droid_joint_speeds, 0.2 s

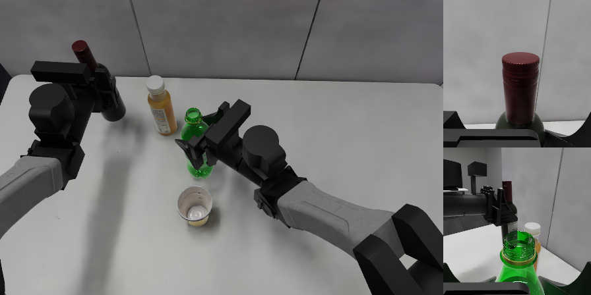R joints 38 112 65 44 -16 -2, 418 73 157, 59 81 -6, 81 -59 2, 60. L joints -4 103 61 36 -1 0, 537 280 170, 99 -5 -12, -5 -100 0, 58. Camera 50 -7 796, 46 2 -89, 3 -100 -1

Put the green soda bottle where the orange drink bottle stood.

[0.00, 0.01, 0.00, 0.00, 0.00, 0.00, 0.24, 0.00, 0.00, 0.00, 0.00, 0.00, 0.00, 0.36]
